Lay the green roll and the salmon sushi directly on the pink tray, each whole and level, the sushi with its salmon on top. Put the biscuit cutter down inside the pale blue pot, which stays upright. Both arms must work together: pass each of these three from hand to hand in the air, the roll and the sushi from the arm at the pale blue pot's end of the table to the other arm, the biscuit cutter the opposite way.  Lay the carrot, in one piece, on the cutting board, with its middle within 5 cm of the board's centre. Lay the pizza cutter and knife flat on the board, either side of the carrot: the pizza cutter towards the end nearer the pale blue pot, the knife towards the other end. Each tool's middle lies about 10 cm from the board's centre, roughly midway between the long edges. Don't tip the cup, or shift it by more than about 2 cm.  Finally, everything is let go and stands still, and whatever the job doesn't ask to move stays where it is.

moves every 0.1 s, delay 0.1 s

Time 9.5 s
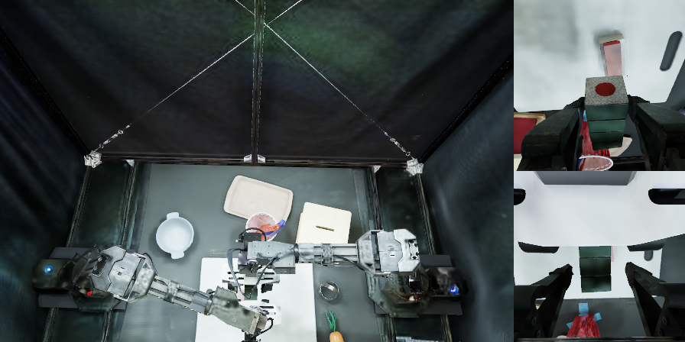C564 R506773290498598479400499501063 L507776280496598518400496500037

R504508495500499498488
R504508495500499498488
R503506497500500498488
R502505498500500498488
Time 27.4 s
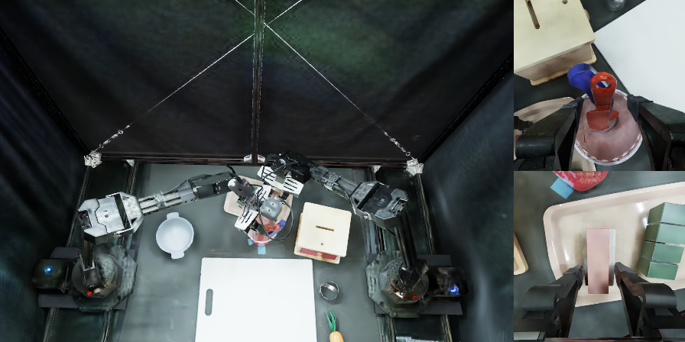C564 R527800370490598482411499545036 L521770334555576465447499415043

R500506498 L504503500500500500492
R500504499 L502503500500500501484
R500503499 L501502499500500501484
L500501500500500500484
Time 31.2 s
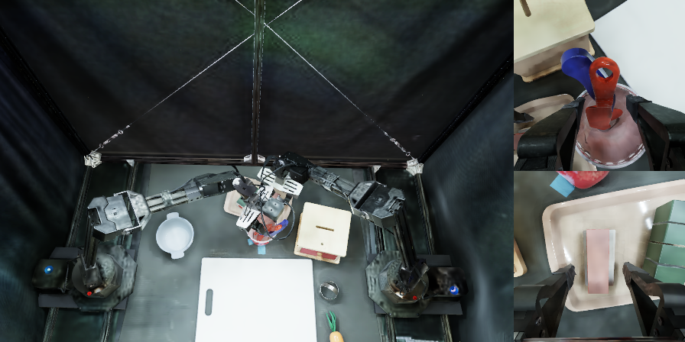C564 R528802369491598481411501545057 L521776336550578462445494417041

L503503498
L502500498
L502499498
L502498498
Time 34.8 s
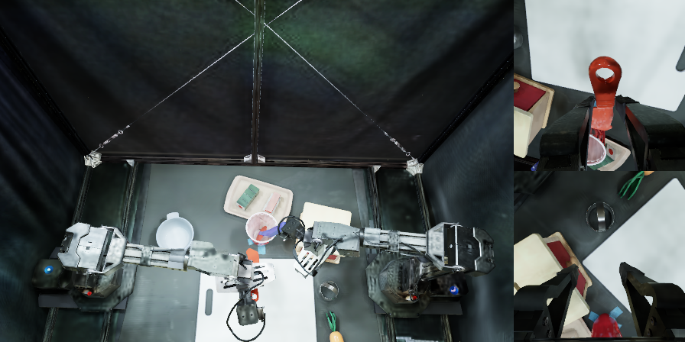C564 R555776305515598488435501424048 L510766292517598499403517485019

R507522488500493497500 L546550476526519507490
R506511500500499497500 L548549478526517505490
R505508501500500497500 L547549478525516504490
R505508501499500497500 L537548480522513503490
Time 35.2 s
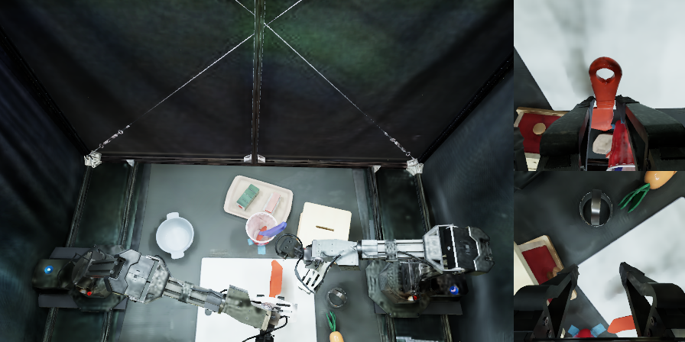C564 R555782300515598490444501417048 L525786283511596525401508513019

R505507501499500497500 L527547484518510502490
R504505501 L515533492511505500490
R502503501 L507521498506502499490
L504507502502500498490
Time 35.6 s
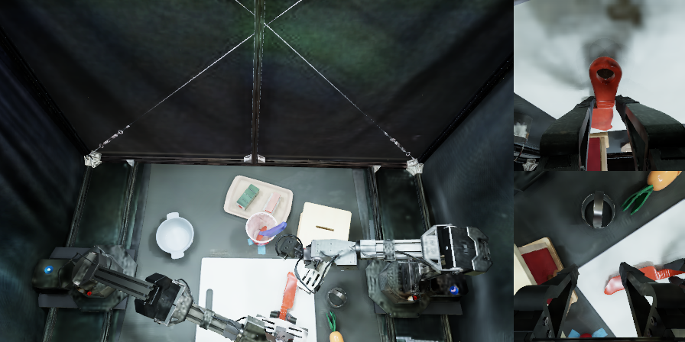C564 R556783300518598490444501417048 L533802276512591540403501526019

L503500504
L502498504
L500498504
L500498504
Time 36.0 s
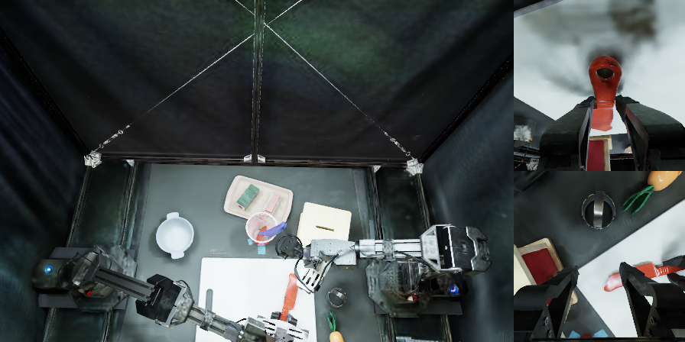C564 R557783300518598490444501417048 L534803276513591540404502527019

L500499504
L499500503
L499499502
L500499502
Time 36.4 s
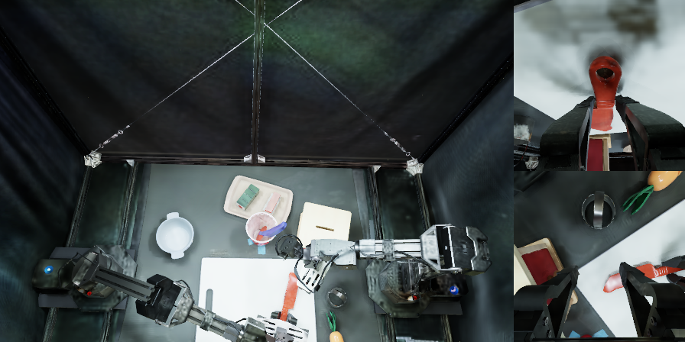C564 R557783300518598490444501417048 L534803276513590541403503526019

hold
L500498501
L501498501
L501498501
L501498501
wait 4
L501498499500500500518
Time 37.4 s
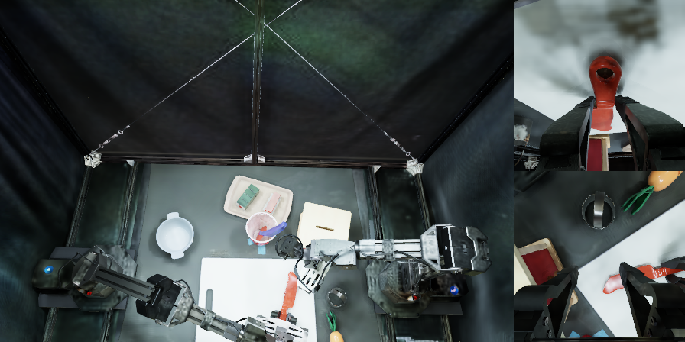C564 R557783300518598489444501417048 L534803277513590541403502525019

L500499499500500500518
L501498499500501500513
hold
hold
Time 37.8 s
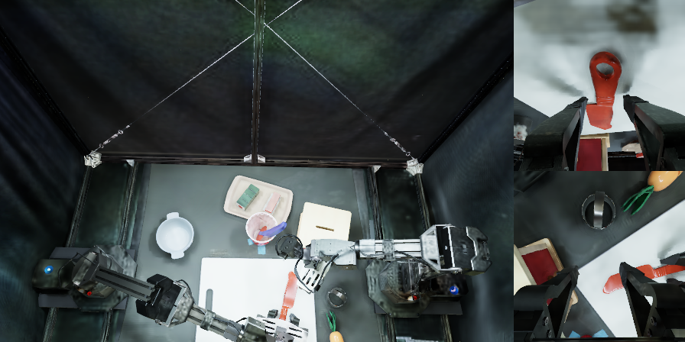C564 R557783300518598489444501417048 L534803277513590542403502525035

hold
hold
L496482495499499500500
L491464489498498500500
L481449505489491498513
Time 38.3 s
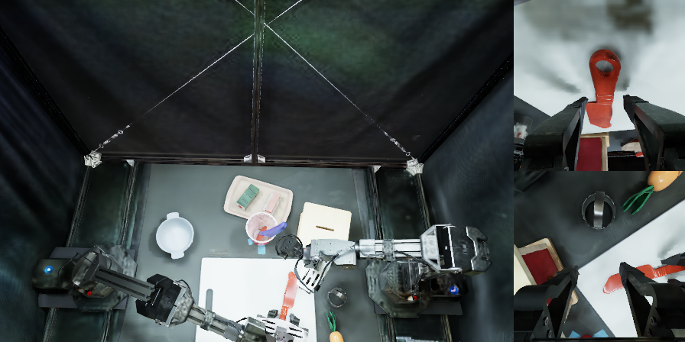C564 R557783300518598489444501417048 L534802277512590541403502525035

L474442522480485497513
L463449537474479496508
L457459549473475496500
L456471545473473496500
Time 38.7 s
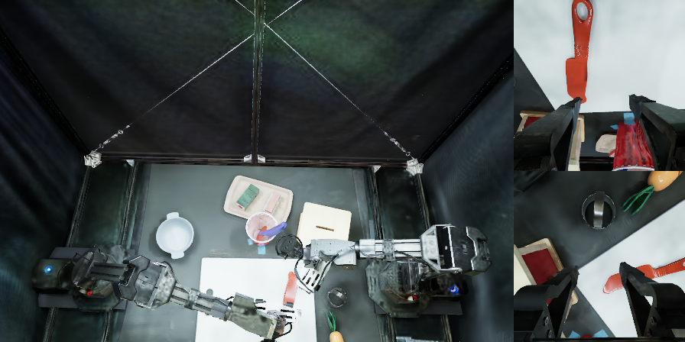C564 R557783300518598489444501417048 L524783284510597522401509506047

L458478535474474496500
L467486528474473495500
L477490526475473494500
L488493528475472494500
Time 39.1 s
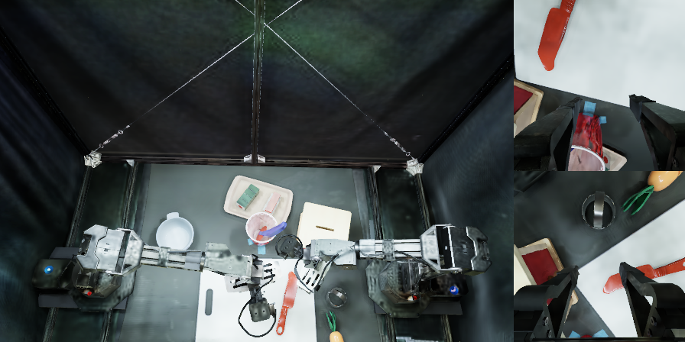C564 R557783300518598489444501417048 L511774298515599495405512470047

L496494530476471494500
L505494535476470493500
L511495537477471493500
L517493543477471491500
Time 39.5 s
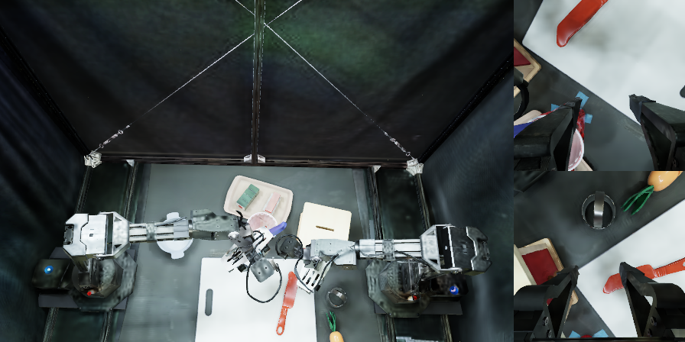C564 R557783300518598489444501417048 L510770310530592476423508437047

L520491548478470490500
L521491556478470490500
L522491561478470489500
L516497541485480493500
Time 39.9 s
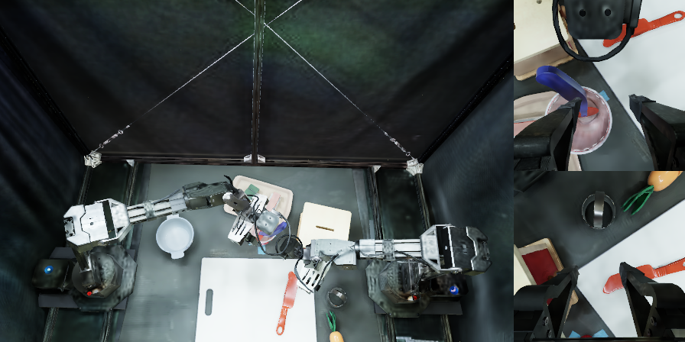C564 R557783300518598489444501417048 L515766326549582469447500415047

L509502518492490497500
L506506499496498500500
L505507494
L504508494
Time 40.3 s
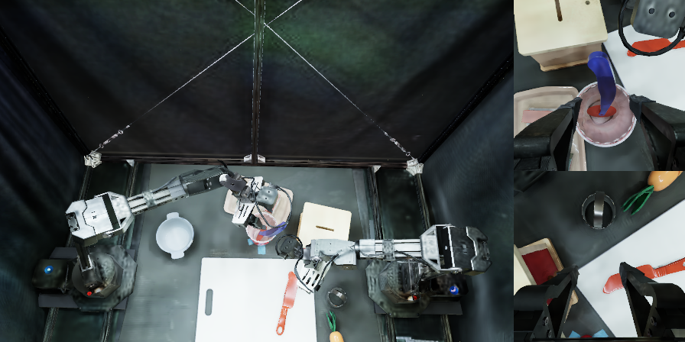C564 R557783300518598489444501417048 L518763337560574471463493407047

L504508494
L503506495
L502504497
L501502499
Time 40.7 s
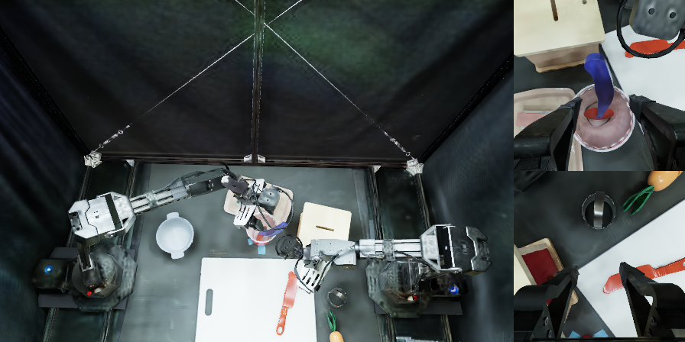C564 R557783300518598489444501417048 L519765336559574469463491408047

hold
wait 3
R510504492500502500500 L508512496
R520507485500504500500 L517523491500501499500
R525509480500505500500 L518525489
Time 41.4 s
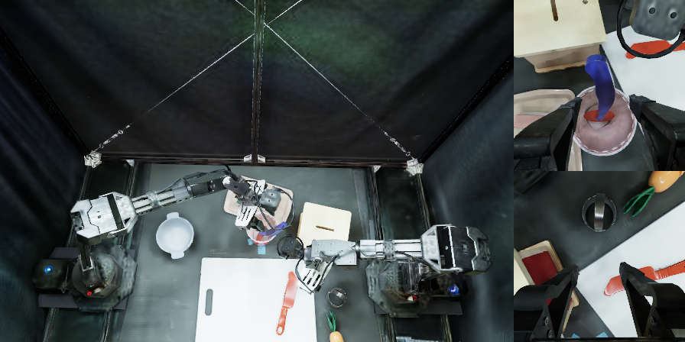C564 R559785299518598489443502418048 L521767336559574469463491407047

R526510477500504501500 L515519490
R524515480 L508510495
R521519482500502501500 L503504500
R515517488
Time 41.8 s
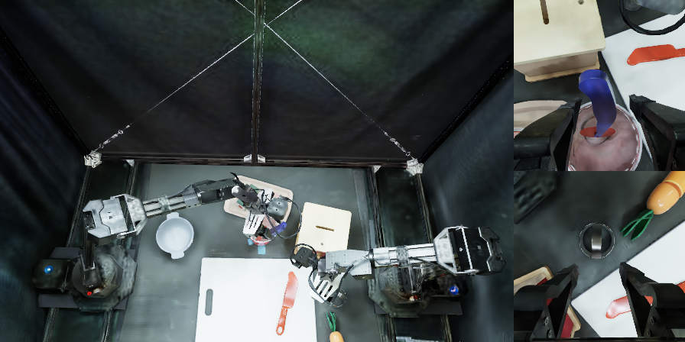C564 R567789293517598488439501421048 L525774332559574468463490408047

R510512492
R504506495
R502502497
R502501498500500499492 L500500500501501500492
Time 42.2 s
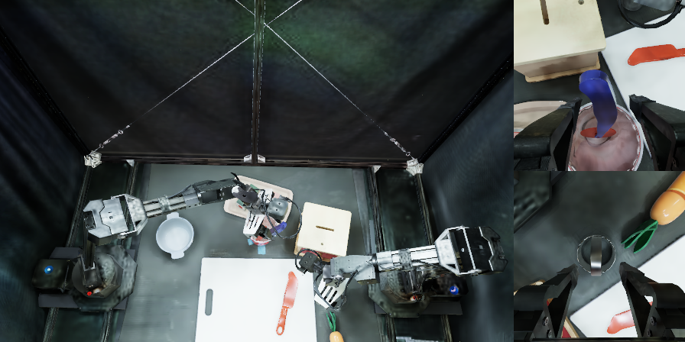C564 R570793290517598488439501421048 L525774332559574468463490408047

R501500498500500499492 L500499500500501500492
R501500498500500500484 L500499500500500500484
R501500498500500500484 L499500500500500500484
R501500499500500499484 L499500500500500500484
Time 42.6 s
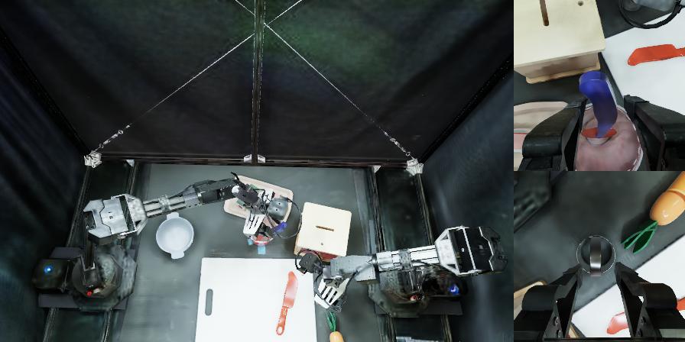C564 R570793290517598488439501421033 L525773332559574468462491408032

R501500499500500500484 L499500500500500500484
R501500499500500500485 L499500500500500500484
R500500499500500500488 L499500499500500500492
R500500500500500500490 L499501499500500500492
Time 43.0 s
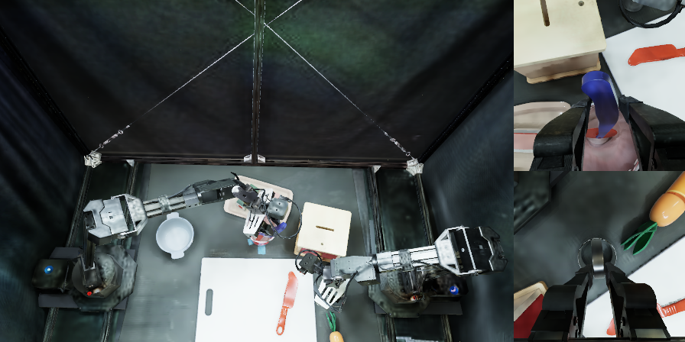C564 R570793290517598488438501421012 L525773333560574468462491408025

R500500500500500500491 L499500500500500500492
R500500500500500500495
R500500500500500500495
R500500500500500500495 L498498501
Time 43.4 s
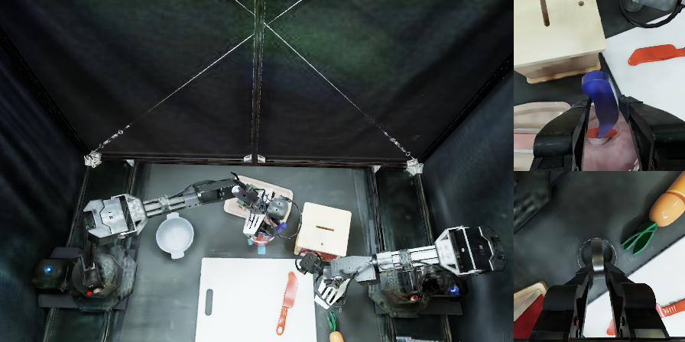C564 R570793290517598488438501421012 L525773333560574468462491408025

L496495501
L494487501501500498490
L492480501501499497490
L495482501501499497490
L497487502
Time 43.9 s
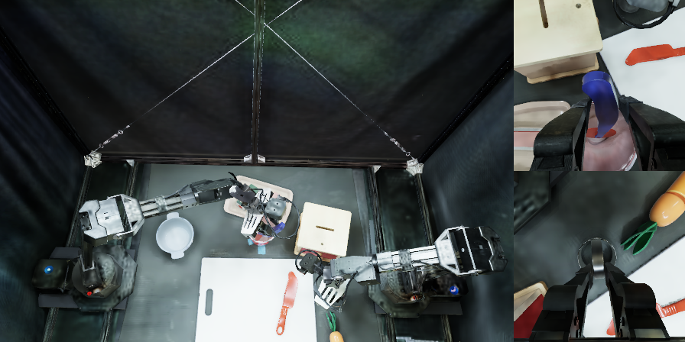C564 R570793290517598488438501421012 L524771332560573468461492408025

L498493503
L499495503
L499495503
L499495503
L499495503
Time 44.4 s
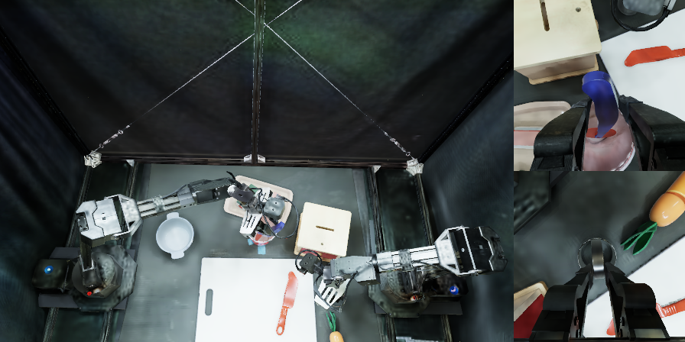C564 R570793290517598488438501421012 L524770332561573469461493408025

L499497502
L500499501
L500499500
hold
